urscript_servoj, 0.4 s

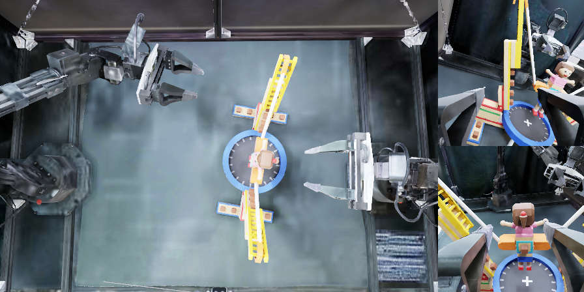R joints -8 -60 72 -15 -15 17, 20 -183 282, 6 100 2, 100 -6 -4, 56. L joints 52 7 34 71 -69 -68, 210 50 235, -17 -98 -1, -91 16 39, 61. Camera 0 -7 853, 11 1 -99, 0 -100 -1
servoj([-0.1401, -1.0422, 1.2540, -0.2617, -0.2693, 0.3000]) # right
rq_move(27) # right
servoj([0.9135, 0.1276, 0.5929, 1.2373, -1.2052, -1.1940]) # left
rq_move(5) # left

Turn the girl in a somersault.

servoj([-0.1030, -0.5908, 1.2907, -0.0053, -0.9325, 0.0197]) # right
rq_move(22) # right
rq_move(3) # left
